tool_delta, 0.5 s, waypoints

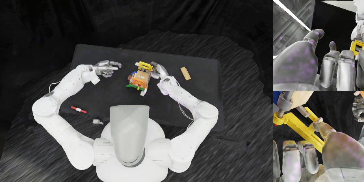R 66 1119 519, -86 40 32, -36 -3 -93, 9, tips -39 -87 194, -40 -102 194, -24 -78 98, -3 -82 92, 18 -87 80. L -121 955 445, 92 -24 -31, 38 71 59, 30, tips -45 74 197, -44 111 197, -25 75 101, -5 78 96, 15 80 86. Camera 1288, -1 96 30, 100 1 0

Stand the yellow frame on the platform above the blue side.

R501508500500500500491t500501500i500500500r500500500 L500500500500500500503t500500500i500499500l500500500
